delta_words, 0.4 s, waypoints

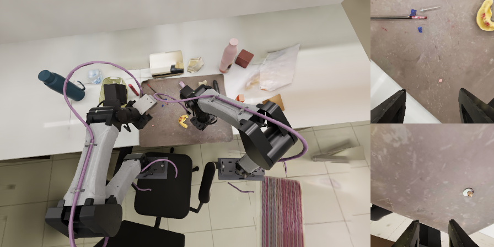R 65 677 166, 16 98 -15, 74 -1 67, 25. L -199 594 197, 22 92 33, 72 8 -69, 49. Camera 748, -4 97 25, 100 4 0

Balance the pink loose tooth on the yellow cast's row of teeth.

R right 41 down 10 away 20 tipaway 9 cw 9 tipleft 8 close 7 L left 3 down 40 near 10 tipnear 8 cw 10 tipleft 7 close 15
